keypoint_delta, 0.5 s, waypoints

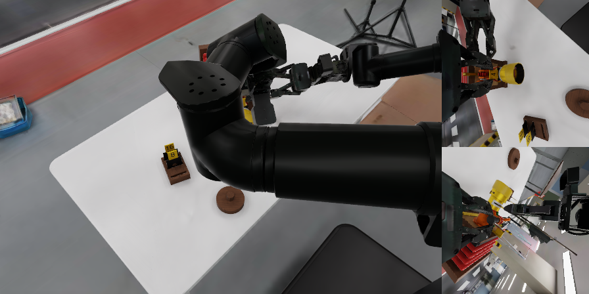R 101 626 748, -98 14 -13, -19 -57 80, 28. L 57 619 687, -10 87 49, -98 1 -22, 27. Camera 789, 0 77 63, 100 0 0

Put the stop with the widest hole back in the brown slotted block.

R500500499495484521506515477 L500472499528502503475502491
